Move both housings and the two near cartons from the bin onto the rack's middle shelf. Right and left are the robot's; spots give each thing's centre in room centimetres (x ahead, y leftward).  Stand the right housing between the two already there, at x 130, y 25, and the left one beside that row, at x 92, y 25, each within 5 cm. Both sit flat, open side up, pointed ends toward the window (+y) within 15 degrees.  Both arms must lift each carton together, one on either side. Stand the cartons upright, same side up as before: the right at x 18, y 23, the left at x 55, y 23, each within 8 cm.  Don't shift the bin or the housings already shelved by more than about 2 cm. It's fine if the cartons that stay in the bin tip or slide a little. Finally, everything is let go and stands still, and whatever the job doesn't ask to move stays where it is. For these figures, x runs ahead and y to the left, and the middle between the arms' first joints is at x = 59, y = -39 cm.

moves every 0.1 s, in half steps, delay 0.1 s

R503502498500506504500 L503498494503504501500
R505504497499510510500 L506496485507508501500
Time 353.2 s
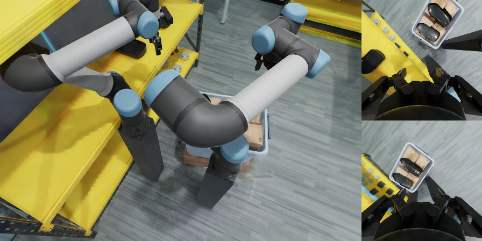C559 R586677410498600497539498408085 L467674453500600498539499408085

R513510490496528523500 L512494468514520501500
R521514484496542534500 L519494451522532502500
R531518478494564551500 L532496434527546503500
R539522471493582566500 L543500421531558506500
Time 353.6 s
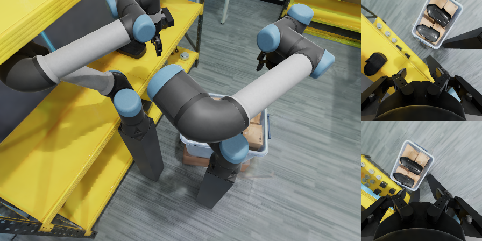C559 R588678409488599496527500404085 L470673449500600505530505405085

R544522469491596578500 L555506417534568511500
R548522467491606587500 L563510415536574515500
R552518466491612594500 L570514416540578519500
R553514468491614599500 L574516418543578520500
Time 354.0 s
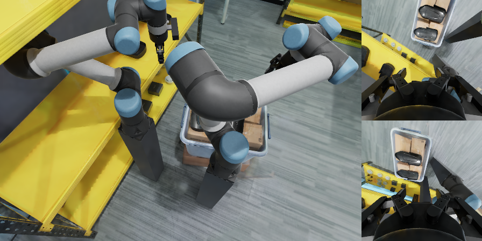C559 R593681405457590504487499401085 L477673439498598519502519402085

R555508467491616603500 L577516421548580521500
R558504468493614607500 L580516421552580519500
R559500467493612611500 L581514423557580516500
R564496467495610615500 L581514423561580512500
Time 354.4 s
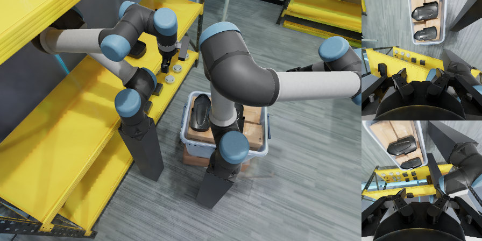C559 R600682401430566529447480417085 L486675429500592538468536412085

R566492466495604619500 L583512422566580507500
R567490465497602623500 L583510422570582502500
R571488463502596627500 L583506422574582498500
R573488462505592630500 L582504420578582491500
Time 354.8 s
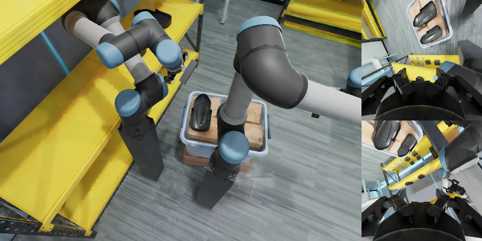C559 R607681397427530561434449445085 L496676420514579560441555440085

R577486457509586632500 L583498419581582485500
R580484454513580635500 L582496418583580481500
R582484450519574638500 L580490417586580478500
R585484446523570640500 L578488418588578474500
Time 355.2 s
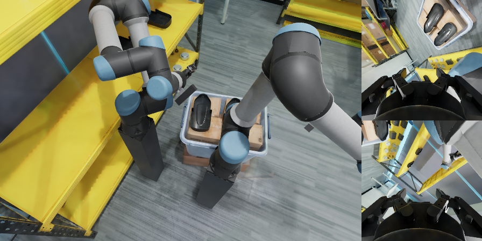C559 R616680392448492585454419464085 L506676411540555573432572484085

R588486440531564643500 L574484420592574472495
R590488436537560644500 L572480424595570470495
R593492428544554645500 L571480433598564471491
R594496423548550645500 L570478441602558473491
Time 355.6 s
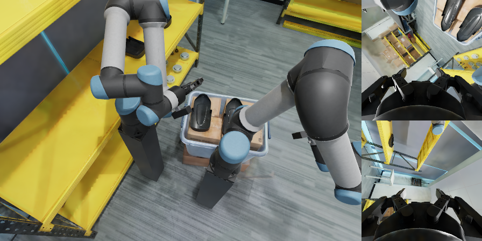C559 R627678385487460591497409460085 L515674402567520572443576532082

R597504414555546645500 L572484456599550481490
R597512407560544645500 L574490468596542488492
R599528395564544645500 L582510491584532506489
R601542385566544644500 L591526511572524519491
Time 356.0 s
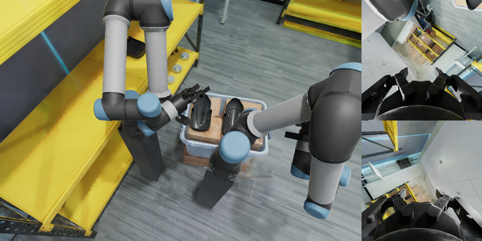C559 R639678375533447578536431438085 L524672396581487558459559570074

R598566372557546635500 L607556537550514536488
R594586364546548628500 L622580558530508550489
R579614353524548617500 L633606579506502561487
R566636347506546611500 L641626598489498570489
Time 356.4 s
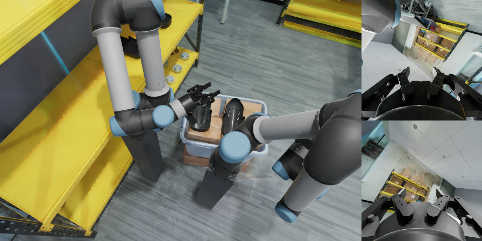C559 R651686360573463557549471418085 L537678400586488550457538582064

R539656339492542610500 L639648615469496577486
R516668331483538610500 L634664627458494581489
R477670327495532615500 L620684637439488584492
R442668326510526620500 L606700642426482585494
